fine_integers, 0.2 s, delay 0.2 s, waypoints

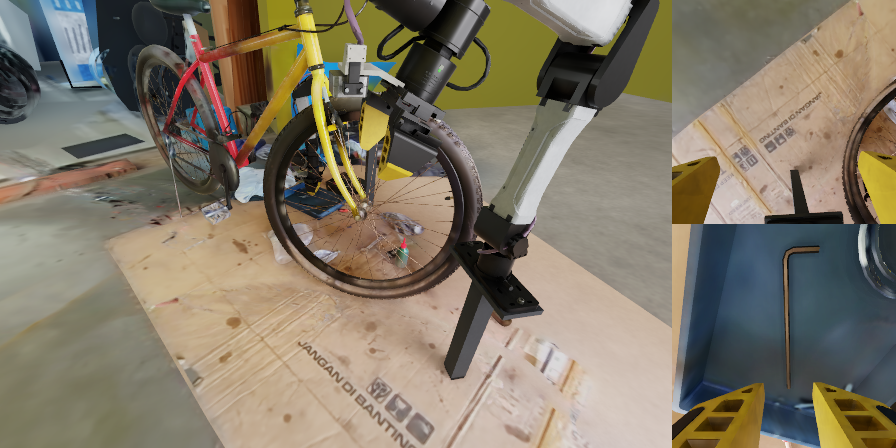R 275 -491 87, 1 0 -100, -45 -89 -1, 32. L 281 498 652, 45 -4 -89, -1 -100 3, 94. Camera 402 880 804, -14 -82 -55, -99 17 0
27507,-49133,8668,-30529,7201,-64,3169,28078,49752,65159,30220,-100,7156,9440

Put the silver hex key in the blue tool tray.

27735,-49156,12747,-30528,7053,116,3228,28078,49748,65167,30216,-101,7159,9440
